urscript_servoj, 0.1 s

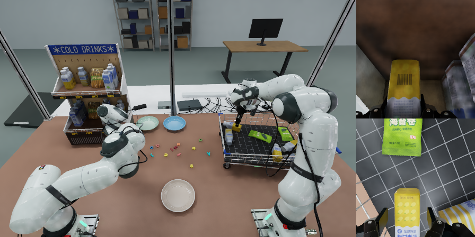R joints 18 18 -14 -110 5 128 124, 617 -475 177, -1 -1 -100, -84 54 0, 65. L joints 103 -79 -100 -109 -127 146 -124, 765 425 204, 79 1 -61, -1 100 1, 46. Camera -361 8 996, 79 -3 -61, -4 -100 0
servoj([0.3068, 0.3202, -0.2422, -1.9145, 0.0935, 2.2324, 2.1561]) # right
rq_move(69) # right
servoj([1.7970, -1.3748, -1.7502, -1.8978, -2.2112, 2.5434, -2.1616]) # left
rq_move(123) # left

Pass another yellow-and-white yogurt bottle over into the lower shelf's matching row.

servoj([0.3034, 0.3472, -0.2367, -1.9159, 0.1063, 2.2676, 2.1484]) # right
rq_move(70) # right
servoj([1.8136, -1.3862, -1.7668, -1.8819, -2.2487, 2.5605, -2.1446]) # left
rq_move(237) # left
